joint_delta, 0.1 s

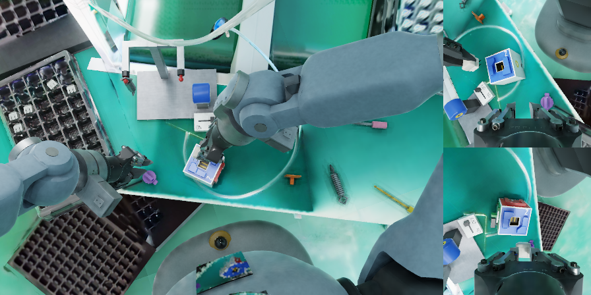R joints -125 -49 78 124 -58 35 -14, 323 -30 180, 3 38 -92, -78 58 22, 17. L joints 114 50 -57 -122 -14 -5 22, 340 87 147, 4 -41 -91, -48 79 -38, 23. Camera 154 -17 1129, 17 -6 -98, -33 -94 0

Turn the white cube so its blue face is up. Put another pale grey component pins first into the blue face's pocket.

R498396498474621499395486 L531595477523451566546499
